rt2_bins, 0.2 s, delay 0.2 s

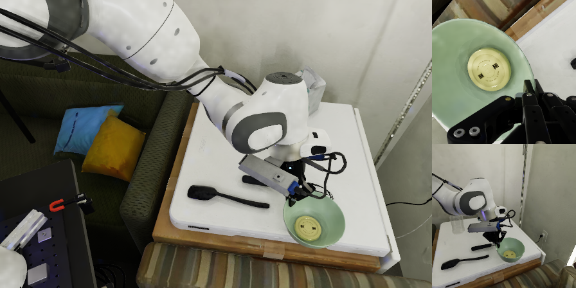R 679 -101 95, 8 -27 -96, -25 93 -28, 5. Camera 343 -363 739, 29 60 -74, 90 -43 0

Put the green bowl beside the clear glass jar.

0 128 128 128 128 128 128 255
